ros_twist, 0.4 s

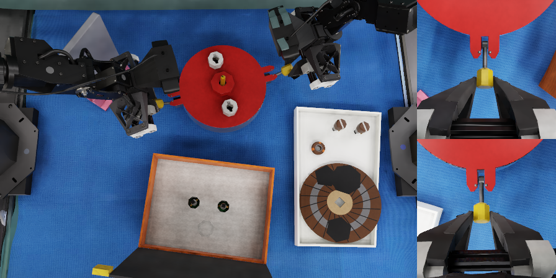R 163 -159 83, -10 35 -93, 96 27 -1, 19. L 86 117 82, 9 -34 -93, -96 -27 1, 19. Camera -141 -7 792, 21 2 -98, 1 -100 -2

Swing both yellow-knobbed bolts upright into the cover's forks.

right_twist: {linear: {x: -0.007, y: 0.019, z: 0.017}, angular: {x: -0.01, y: 0.01, z: 0.00}}
right_gripper: {position: 0.007}
left_twist: {linear: {x: 0.006, y: -0.020, z: 0.016}, angular: {x: 0.01, y: -0.01, z: 0.00}}
left_gripper: {position: 0.007}
